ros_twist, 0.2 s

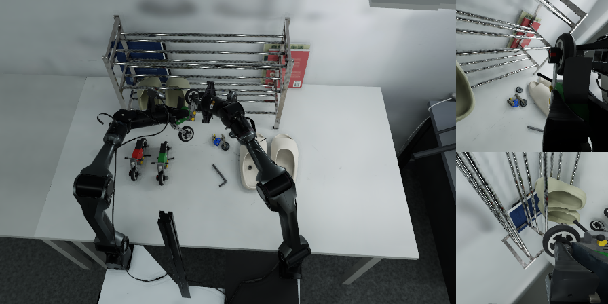R 466 43 326, 62 59 -52, -70 11 -71, 15. L 435 95 288, 47 -81 -35, -62 -58 52, 23. Camera -349 -123 1351, 51 4 -86, 6 -100 -1

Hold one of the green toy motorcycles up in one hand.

right_twist: {linear: {x: -0.005, y: 0.000, z: 0.001}, angular: {x: -0.04, y: -0.04, z: 0.01}}
right_gripper: {position: 0.031}
left_twist: {linear: {x: 0.000, y: 0.000, z: 0.000}, angular: {x: 0.00, y: 0.00, z: 0.00}}
left_gripper: {position: 0.000}
